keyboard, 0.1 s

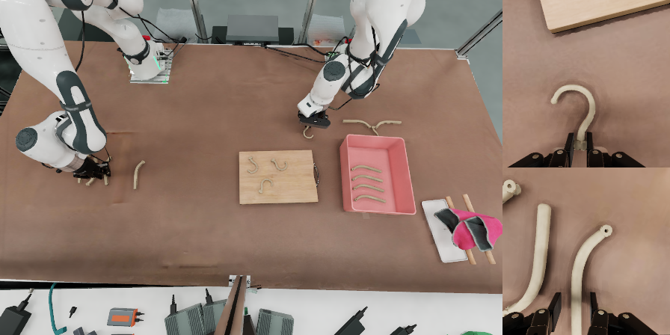R -642 917 271, 0 100 0, 95 1 31, 35. L 275 911 520, 0 100 0, -98 0 21, 17. Camera 932, 0 95 32, 100 0 0

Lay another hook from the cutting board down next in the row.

R> x4 L> x12
